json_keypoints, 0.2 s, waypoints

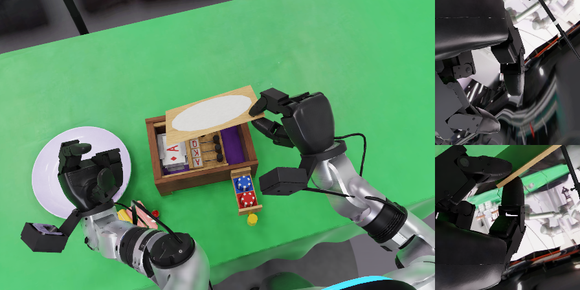R 330 -102 216, 72 44 -54, 56 8 82, 4, tips 17 77 127, 16 89 123, -32 41 64. L 325 161 246, -5 -56 83, -90 -33 -27, 34, tips 4 -63 123, 4 -105 131, -39 -44 57. Camera 72 59 771, 38 -13 -92, -34 -94 0
{"right": {"points": [243.5, -155.2, 280.2, 323.1, -103.1, 206.0, 336.6, -101.2, 225.6], "thumb": [16.5, 77.0, 126.9], "index": [16.0, 88.6, 122.8], "middle": [-31.8, 41.4, 64.1]}, "left": {"points": [330.7, 228.5, 146.8, 301.0, 152.1, 238.5, 349.5, 169.8, 253.2], "thumb": [3.8, -63.0, 123.3], "index": [3.9, -105.4, 131.4], "middle": [-39.0, -43.6, 56.9]}}

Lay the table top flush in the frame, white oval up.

{"right": {"points": [226.2, -162.9, 251.1, 314.8, -110.2, 188.9, 324.4, -109.3, 206.5], "thumb": [16.5, 76.9, 126.9], "index": [16.0, 88.7, 122.9]}, "left": {"points": [330.7, 228.4, 146.7, 298.1, 151.0, 237.5, 352.3, 170.7, 254.0], "thumb": [4.0, -63.7, 123.2], "index": [4.0, -104.7, 131.3]}}
